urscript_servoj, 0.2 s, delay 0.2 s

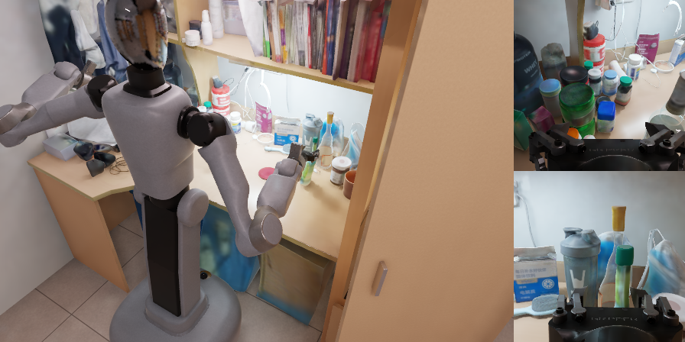R joints -96 46 38 117 43 -12 7, 503 -355 187, 96 8 -25, 9 -100 0, 58. L joints 142 -53 -112 -121 -52 35 51, 300 463 299, 75 -30 -59, -36 -93 1, 102. Camera -751 -832 1103, 67 40 -62, 51 -86 0
servoj([-1.6686, 0.8044, 0.6653, 2.0466, 0.7458, -0.2013, 0.1174]) # right
rq_move(110) # right
servoj([2.4811, -0.9172, -1.9592, -2.1175, -0.9113, 0.6124, 0.8911]) # left
rq_move(0) # left

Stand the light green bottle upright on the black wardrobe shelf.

servoj([-1.6685, 0.8139, 0.6688, 2.0468, 0.7422, -0.2027, 0.1110]) # right
rq_move(220) # right
